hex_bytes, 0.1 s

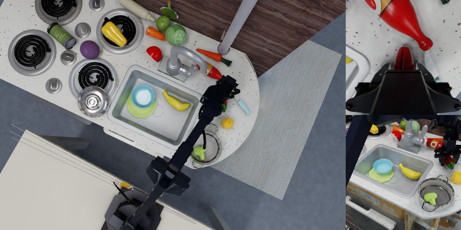R 150 825 141, 9 100 2, 97 -9 21, 39. Camera 905, 0 99 10, 100 0 0

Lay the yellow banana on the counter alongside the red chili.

8038147BE7F58078054F9
